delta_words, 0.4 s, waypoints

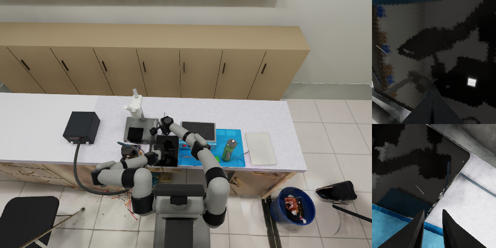R -131 1232 719, 1 100 0, -46 0 89, 21. L -158 1292 604, 17 86 48, 1 48 -88, 0. Camera 1312, 0 84 54, 100 0 0

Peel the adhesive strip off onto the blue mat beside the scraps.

R left 33 down 29 away 8 ccw 3 tipleft 1 close 1 L left 2 down 6 near 4 tipnear 1
